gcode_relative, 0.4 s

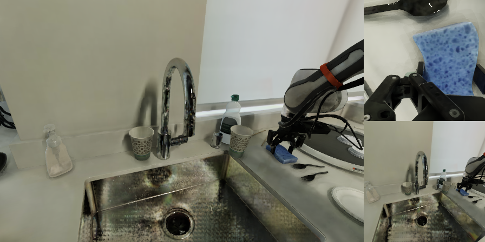R 550 -80 13, 0 0 -100, 43 90 0, 67. Camera 140 570 416, 83 -37 -41, -38 -92 6

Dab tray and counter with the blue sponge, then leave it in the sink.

G91 G1 X0.6 Y-0.5 Z11.1 A0.0 B0.0 C0.0 S11.6
